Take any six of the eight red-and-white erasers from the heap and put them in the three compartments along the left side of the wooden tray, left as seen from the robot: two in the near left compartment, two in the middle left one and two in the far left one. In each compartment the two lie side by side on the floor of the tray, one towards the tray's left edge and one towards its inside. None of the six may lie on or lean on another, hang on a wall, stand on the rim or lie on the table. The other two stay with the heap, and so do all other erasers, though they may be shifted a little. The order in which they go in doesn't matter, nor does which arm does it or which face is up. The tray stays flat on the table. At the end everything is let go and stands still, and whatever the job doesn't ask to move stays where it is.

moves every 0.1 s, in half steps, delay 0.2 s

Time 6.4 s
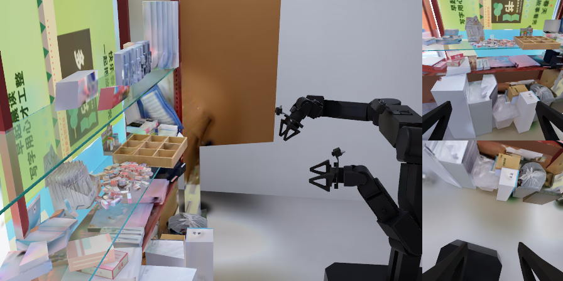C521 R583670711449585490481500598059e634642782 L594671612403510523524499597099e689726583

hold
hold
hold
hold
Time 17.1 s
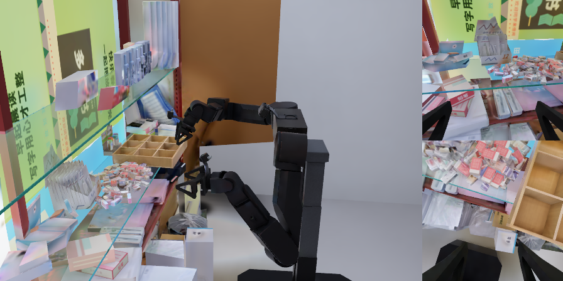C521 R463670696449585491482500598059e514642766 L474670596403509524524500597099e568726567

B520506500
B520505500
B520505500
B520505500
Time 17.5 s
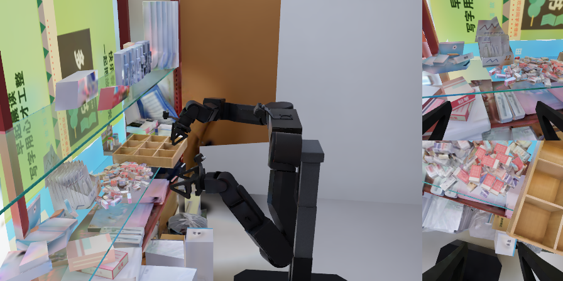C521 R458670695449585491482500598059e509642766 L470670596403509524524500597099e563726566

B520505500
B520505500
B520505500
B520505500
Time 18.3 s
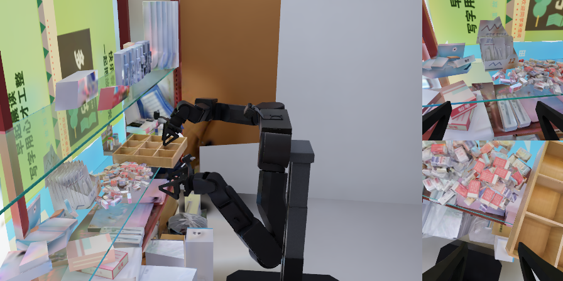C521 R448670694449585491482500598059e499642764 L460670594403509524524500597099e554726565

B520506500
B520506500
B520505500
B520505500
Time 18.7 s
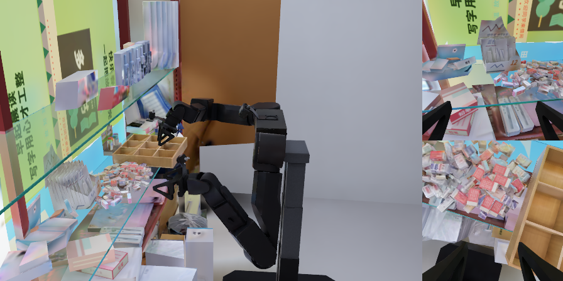C521 R443670693449585491482500598059e494642764 L455670594403509524524500597099e549726564

B520505500
B516504500
B511503500
B506502500
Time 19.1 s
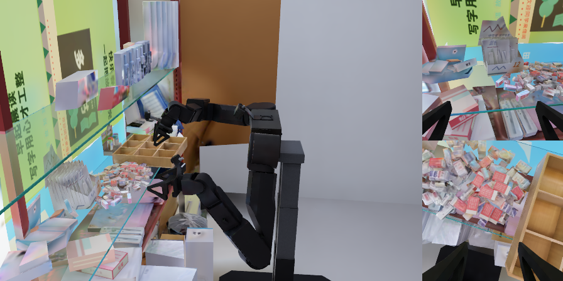C521 R439670693449585491482500598059e490642763 L450670593403509524524500597099e544726564

hold
hold
hold
hold
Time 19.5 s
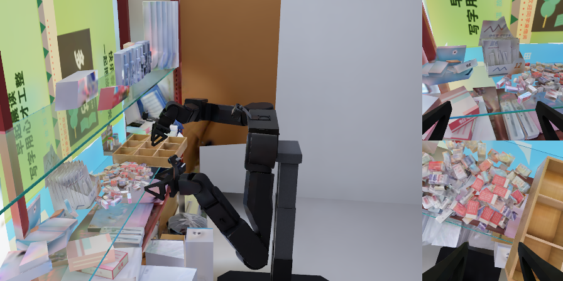C521 R437670692449585491482500598059e488642763 L448670593403509524524500597099e542726563

R498500498502494498477
R494500497502488496477
R482500498503476494487
R470498499507466491500e513474513
R458504502509454487500e511462509
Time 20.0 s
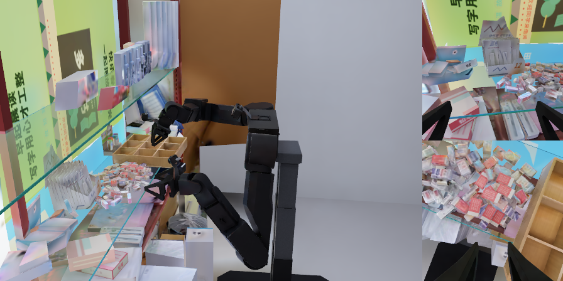C521 R437670691451587488472497596034e488641763 L448670593403509524524500597099e542726563

R446502507517446489500
R438518507517442485500
R436538501516438481500
R435548491516438481500e455472438
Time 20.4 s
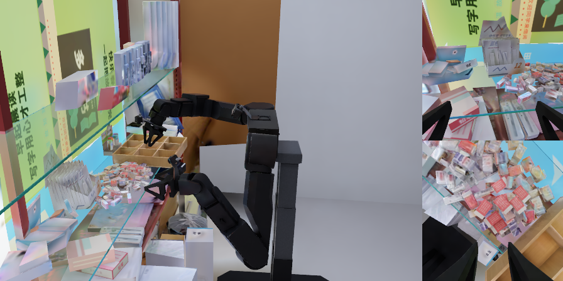C521 R431671688465591479435493575035e489636763 L448670593403509524524500597099e542726563

R437550491516440481500e445466420
R442546501517454486500
R448544501511466489500
R468538501507478491500
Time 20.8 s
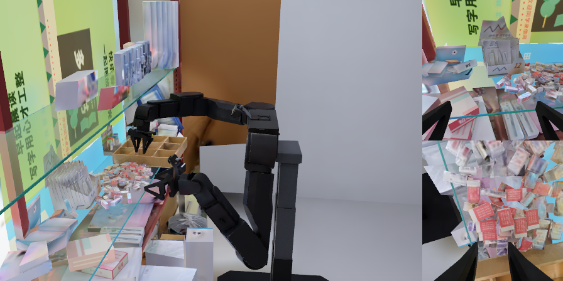C521 R422680686488597479406496533035e482633754 L448670593403509524524500597099e542726564

R478530498505490492500e478476452
R492524499503494494500e489476471
R491508507508500499500
R494492499
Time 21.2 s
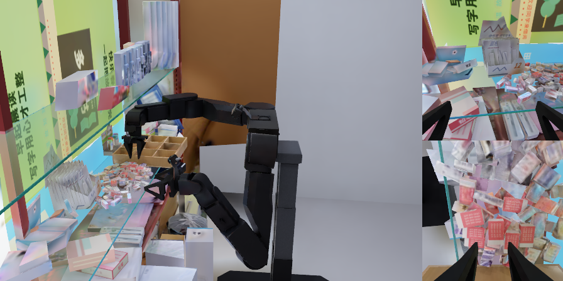C521 R418686686497598482402500517035e476632744 L448670593403509524524500597099e542726563

R496496496
R498498496
R498498496
R498498496
R500498496
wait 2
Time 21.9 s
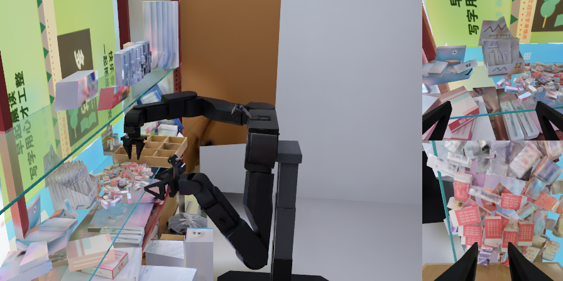C521 R417687686497599484402500518035e476630742 L448670593403509524524500597099e542726563

hold
R500510498
R500522496
R500536498
R502546498e495498486
R506552499e495498486
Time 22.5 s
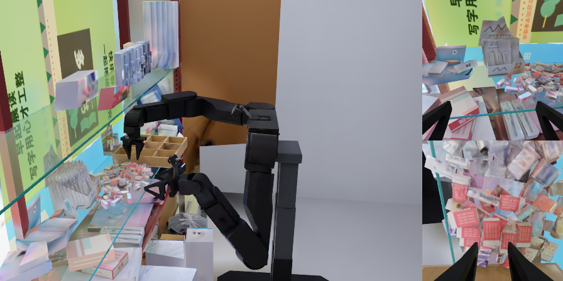C521 R416687686495599483402498517035e475630742 L448670593403509524524500597099e542726563

R507548511508500495500
R501520506
R499516506
R501514506
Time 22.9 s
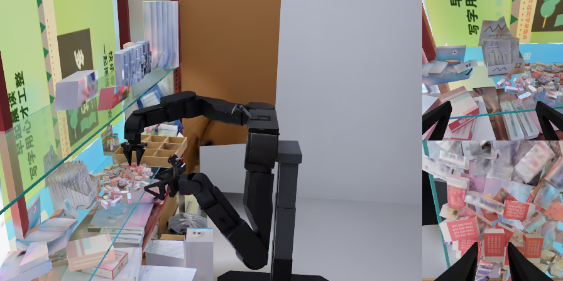C521 R417694685497598483401500517035e475630740 L448670593403509524524500597099e542726563

R501514506
R502514504
R502514504
R502514504
R502512504
R502512504
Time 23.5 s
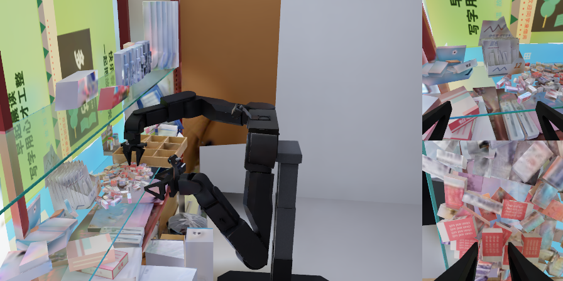C521 R416694685496598483401499517035e475630740 L448670593403509524524500597099e542726563

R502510504e500496496
R502510504e500496496
hold
R498492496
R498492496
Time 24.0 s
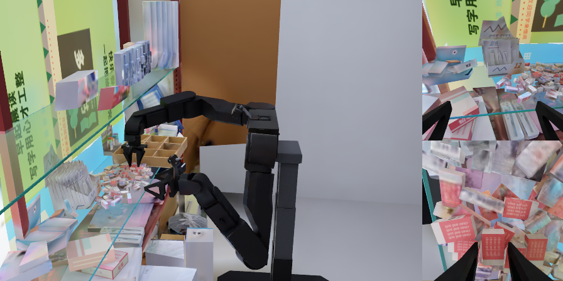C521 R417696686497599484401500517035e474630740 L448670593403509524524500597099e542726563

R498494496
R500496496
R500496498
hold
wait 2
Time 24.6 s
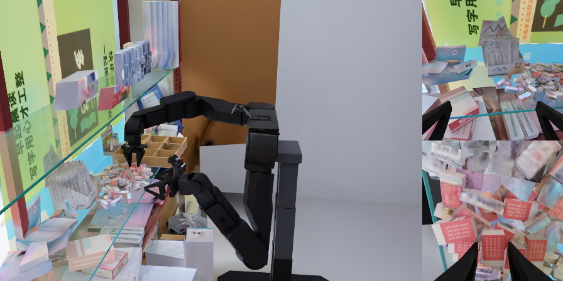C521 R416696686497599484401500517035e474630740 L448670593403509524524500597099e542726563

hold
R500498500500500500483
R500498500500500500483
R500500502500500500491
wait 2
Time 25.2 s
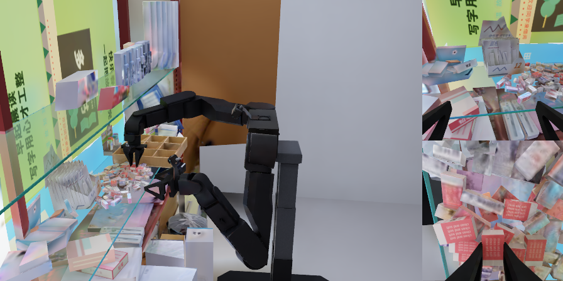C521 R416696685497599483401500517022e474630740 L448670593403509524524500597099e542726563

hold
R500488500500500500506
R500476500
R497460508500506502500
R493452515500512502500
R492468529502524502500e515466517
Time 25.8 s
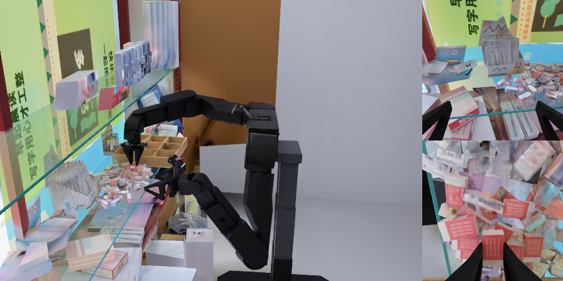C521 R416693685497598483402500518022e475628740 L448670593403509524524500597099e542726563

R490484545502538502500e518470525
R488500567506552501500
R487504577504562502500
R485506586504572502500
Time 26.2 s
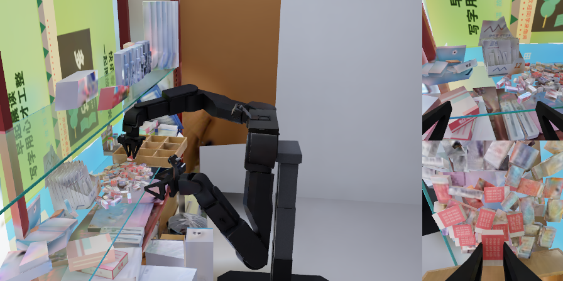C521 R412687691491599486409498541022e477622742 L448670593403509524524500597099e542726563

R482502590504580502500
R481502588504580502500
R481502586506580501500
R481502582506574501500
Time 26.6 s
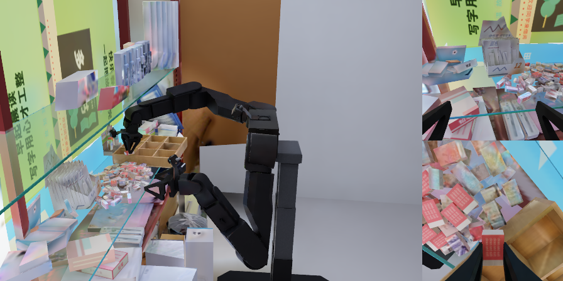C521 R407687709483598496446494584022e481621749 L448670593403509524524500597099e542726563

R479502578504568502500
R480504566502558502500
R482508550502546502500
R490516525502530500500
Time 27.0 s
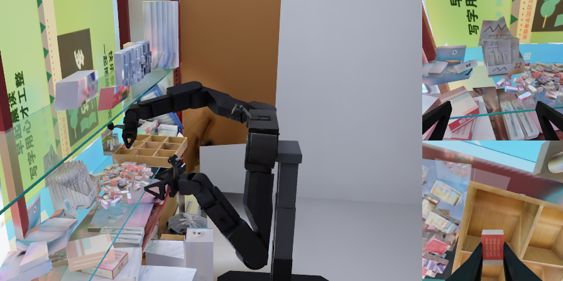C521 R402687726482598509496490599022e481621749 L448670593403509524524500597099e542726563

R493518515500518498500
R501522506500508496500
R504524502e493504491
R506526497e495504492
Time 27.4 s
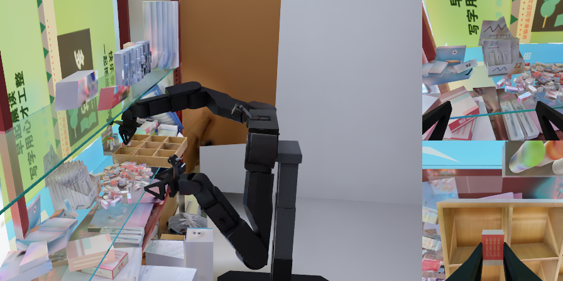C521 R400685732482597513516490598022e480621747 L448670593403509524524500597099e542726563

R504516498
R502508496
R502508496
R500506496
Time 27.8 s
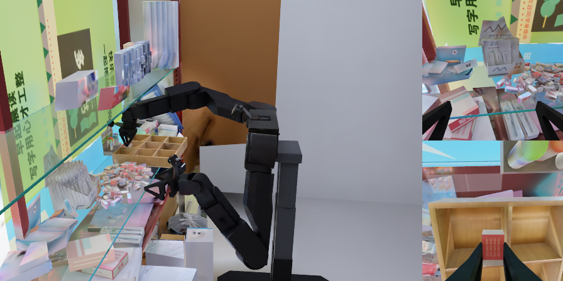C521 R400687732484598513517489598022e480621747 L448670593403509524524500597099e542726563

R500506496
R500506498
R502506502
R502506502
R502506502
R502504502
hold
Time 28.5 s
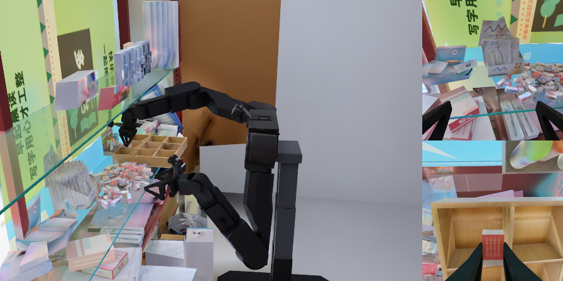C521 R400688732484598513516489598022e480621746 L448670593403509524524500597099e542726563

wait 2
R500518500
R500536500
R504554500
R504556500
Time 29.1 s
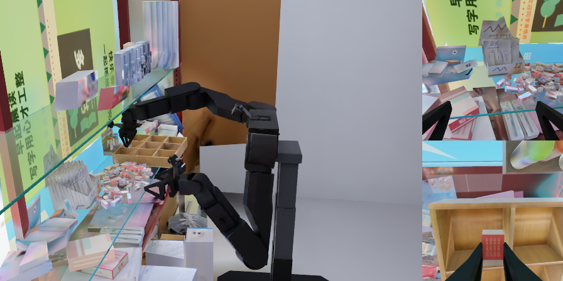C521 R400690732484598513516489598022e479622746 L448670593403509524524500597099e542726563

R502546500
R500536498
R498522498
R498510498
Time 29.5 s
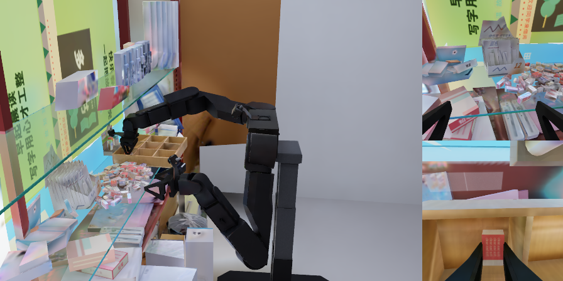C521 R401700732485598514516489598022e478627746 L448670593403509524524500597099e542726563

R496500496498500502514
R497500494498500500506
R498500496
hold
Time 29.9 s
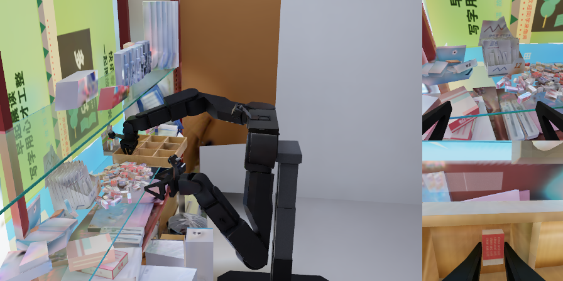C521 R401702732485598514516489598028e478629746 L448670593403509524524500597099e542726563

hold
R497500494
R500500496
R500500496
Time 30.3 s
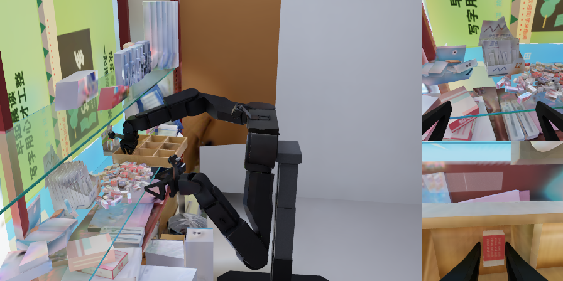C521 R401702733485598514517489598028e478629746 L448670593403509524524500597099e542726563

hold
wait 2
R500488500
R500476500
R498446500
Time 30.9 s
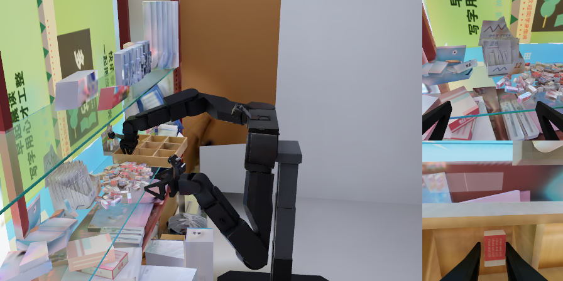C521 R401702732485598514517489598028e478629746 L448670593403509524524500597099e542726563

R496420500
R495402490501498506508
R502410480501498506508
R520448454498494504505
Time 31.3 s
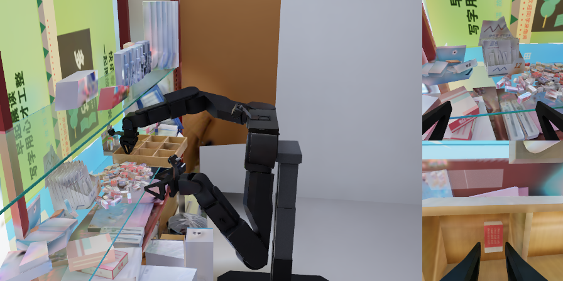C521 R401695732487598513517489598030e478626746 L448670593403509524524500597099e542726563

R531472435496492502500
R546484402494486501500
R551482387494486503500
R557480371492482503500
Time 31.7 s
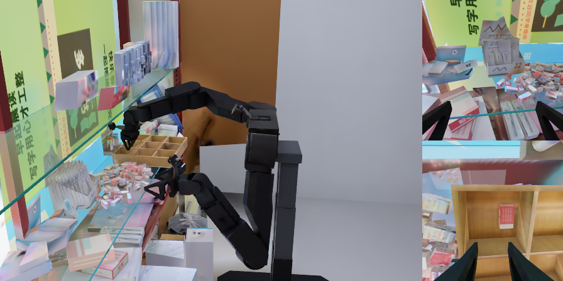C521 R405689723486598512516491598035e480621746 L448670593403509524524500597099e542726563

R558480360492480503500
R559482364492480503500
R557484373494482503500
R549488395494486503500
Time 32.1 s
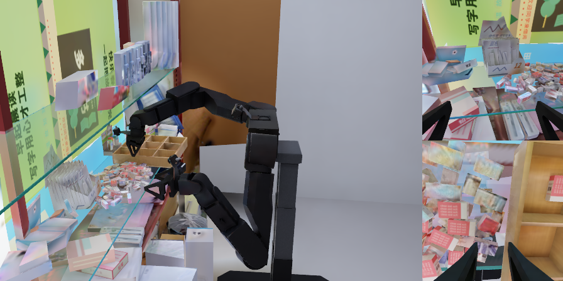C521 R415688701484599506510496599035e478620743 L448670593403509524524500597099e542726563

R543492412496486500500
R531498445496490498500
R523504464498494498500e493512491
R515504485
